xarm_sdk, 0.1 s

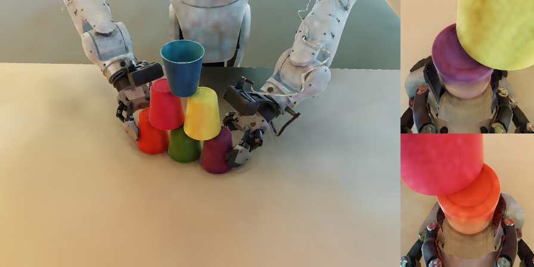R 380 -118 32, 74 48 -48, 55 -84 1, 70. L 436 33 31, 49 -73 -48, -83 -56 -1, 69. Camera 959 -10 595, -71 0 -70, 0 100 1
right.set_servo_cartesian([380.3, -118.4, 31.8, 179.1, -61.4, 33.9])
right.set_gripper_position(495)
left.set_servo_cartesian([436.0, 33.4, 31.3, -179.4, -61.6, -56.7])
left.set_gripper_position(485)

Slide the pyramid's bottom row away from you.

right.set_servo_cartesian([392.4, -113.2, 35.7, 180.3, -61.9, 34.4])
right.set_gripper_position(399)
left.set_servo_cartesian([442.9, 28.5, 34.2, -180.1, -62.1, -55.3])
left.set_gripper_position(385)
